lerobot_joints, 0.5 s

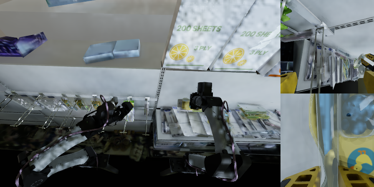R joints -2 76 78 -54 5 90, 346 -338 268, 61 -11 -79, -79 3 -61, 18. L joints -45 56 51 -20 -3 -73, 245 75 289, 68 -60 -42, 9 -50 86, 76. Camera -99 -8 882, 62 2 -79, 5 -100 1
{"right_j1.pos": -2.4, "right_j2.pos": 76.1, "right_j3.pos": 77.9, "right_j4.pos": -53.8, "right_j5.pos": 5.0, "right_j6.pos": 89.7, "right_grip.pos": 19, "left_j1.pos": -45.4, "left_j2.pos": 56.0, "left_j3.pos": 51.4, "left_j4.pos": -20.2, "left_j5.pos": -3.2, "left_j6.pos": -73.2, "left_grip.pos": 81}

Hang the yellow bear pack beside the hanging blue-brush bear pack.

{"right_j1.pos": 12.9, "right_j2.pos": 70.1, "right_j3.pos": 70.9, "right_j4.pos": -40.6, "right_j5.pos": 14.9, "right_j6.pos": 98.0, "right_grip.pos": 0, "left_j1.pos": -42.2, "left_j2.pos": 52.4, "left_j3.pos": 46.3, "left_j4.pos": -6.1, "left_j5.pos": 2.4, "left_j6.pos": -81.3, "left_grip.pos": 93}
